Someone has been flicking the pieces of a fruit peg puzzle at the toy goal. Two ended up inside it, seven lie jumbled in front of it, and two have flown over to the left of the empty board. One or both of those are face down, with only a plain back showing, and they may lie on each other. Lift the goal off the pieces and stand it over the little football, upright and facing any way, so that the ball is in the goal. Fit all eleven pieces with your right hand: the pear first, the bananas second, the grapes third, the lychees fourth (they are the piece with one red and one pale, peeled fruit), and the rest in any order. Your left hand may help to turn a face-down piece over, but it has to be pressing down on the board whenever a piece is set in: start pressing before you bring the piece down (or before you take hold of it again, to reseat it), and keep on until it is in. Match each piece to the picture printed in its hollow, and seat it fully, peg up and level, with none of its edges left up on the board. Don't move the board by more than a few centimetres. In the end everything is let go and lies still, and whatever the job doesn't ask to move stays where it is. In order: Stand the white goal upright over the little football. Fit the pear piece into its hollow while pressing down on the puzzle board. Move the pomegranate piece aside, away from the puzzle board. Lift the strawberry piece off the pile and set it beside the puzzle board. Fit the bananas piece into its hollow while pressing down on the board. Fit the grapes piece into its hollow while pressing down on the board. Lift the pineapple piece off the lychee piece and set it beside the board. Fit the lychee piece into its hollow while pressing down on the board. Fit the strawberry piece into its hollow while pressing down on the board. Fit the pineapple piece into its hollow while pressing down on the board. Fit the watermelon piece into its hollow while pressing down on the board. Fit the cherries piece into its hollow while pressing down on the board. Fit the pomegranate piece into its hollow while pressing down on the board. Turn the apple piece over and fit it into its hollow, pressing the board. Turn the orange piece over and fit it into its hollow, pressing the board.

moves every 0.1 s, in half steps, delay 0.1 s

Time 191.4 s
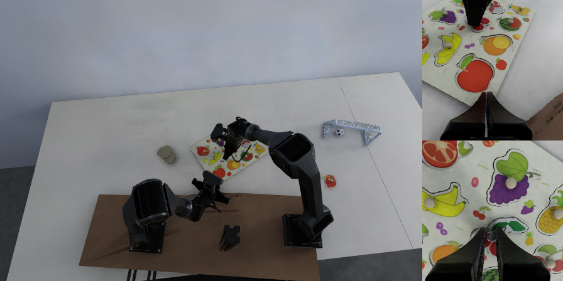C563 R516743358488599507545499589011 L503744320538568563586500449000

L489520486491500506500
L489520486491500506500
L489520486491500506500
L489520486491500506500
L489520486491500506500
L489520486491500506500
L489520486491500506500
L489520486491500506500
L489520486491500506500
L489520486491500506500
L489520486491500506500
L489520486491500506500
R500502500500500500517 L489520486491500506500
R500500500500500500517 L489520486491500506500
R500500500500500500512 L489520486491500506500
L489520486491500506500
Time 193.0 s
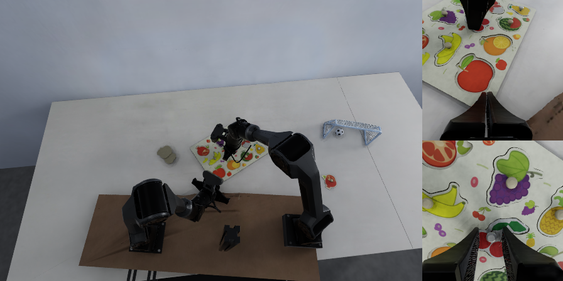C563 R516744358488599508545499589026 L503744320538568563586500449000

L489520486491500506500
L489520486491500506500
R504468499 L489520486491500506500
R507440496 L489520486491500506500
R529430491497502495500 L489520486491500506500
R550430487496504493500 L489520486491500506500
R570446484495506489500 L489520486491500506500
R586462481493506487500 L489520486491500506500
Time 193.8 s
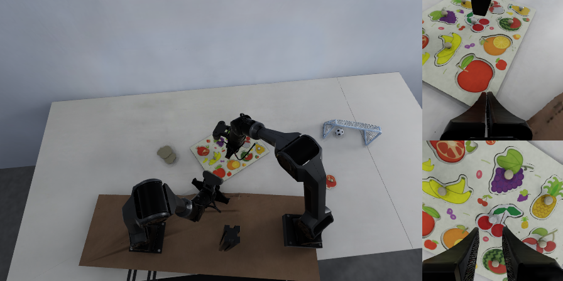C563 R521734356490599505546500589026 L503744320538568563586500449000

R593478475493508485500 L489520486491500506500
R594484473493508485500 L489520486491500506500
R592488473493508485500 L489520486491500506500
R593490475493510487500 L489520486491500506500
R593490475493510487500 L489520486491500506500
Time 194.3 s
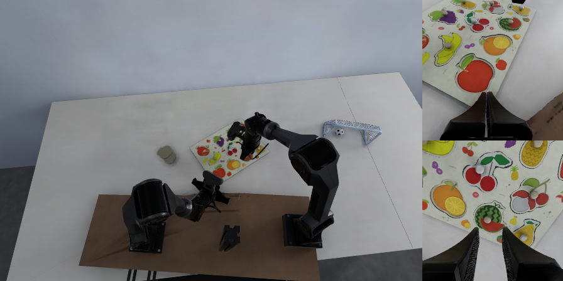C563 R538732350499600500552501586026 L503744320538568563586500449000

R593490475493510487500 L489520486491500506500
R592490473493510487500 L489520486491500506500
R592492473491512488500 L489520486491500506500
R592492471491514488500 L489520486491500506500
R592492471491516488500 L489520486491500506500
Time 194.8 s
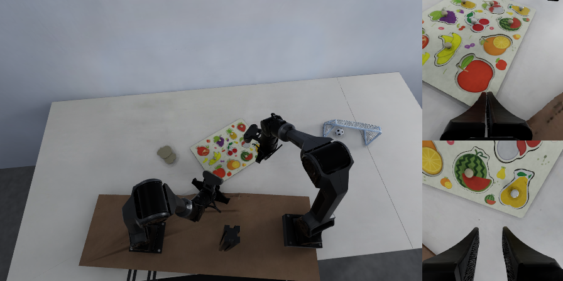C563 R558731345506600494561502580026 L503744320538568563586500449000

R592492471492516490500 L489520486491500506500
R592492471492518490500 L489520486491500506500
R592492471492518490500 L489520486491500506500
R591492469492520490500 L489520486491500506500
R591492469492520492500 L489520486491500506500
